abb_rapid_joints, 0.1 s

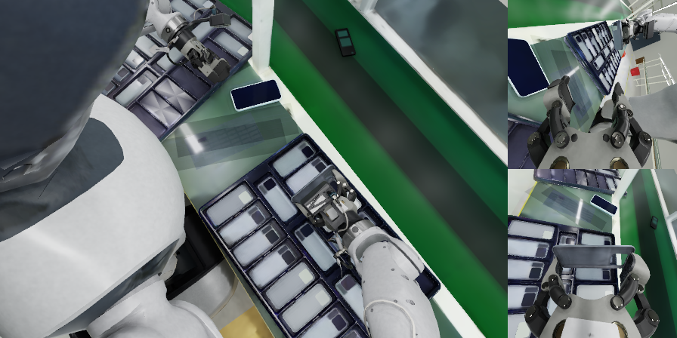R joints 30 -38 -65 -97 -50 -23 -39, 377 -147 174, 6 88 -48, 96 8 26, 111. L joints 94 -44 -96 -100 -16 -31 -69, 344 229 195, 25 -90 -34, -50 -43 76, 70. Camera 157 -210 889, 16 25 -96, 83 -56 0
T_ROB_R: MoveAbsJ [30.2,-38.1,-64.9,-97.0,-49.8,-22.7,-39.0], vmax, fine, tool0;
T_ROB_R: g_MoveTo 111.4;
T_ROB_L: MoveAbsJ [93.6,-44.5,-95.6,-99.8,-15.8,-31.4,-68.8], vmax, fine, tool0;
T_ROB_L: g_MoveTo 70.4;

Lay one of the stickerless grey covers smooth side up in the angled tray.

T_ROB_R: MoveAbsJ [24.7,-40.2,-61.4,-97.4,-48.1,-18.5,-41.9], vmax, fine, tool0;
T_ROB_R: g_MoveTo 120.6;
T_ROB_L: MoveAbsJ [89.8,-46.2,-91.1,-97.5,-18.5,-30.5,-70.6], vmax, fine, tool0;
T_ROB_L: g_MoveTo 69.5;
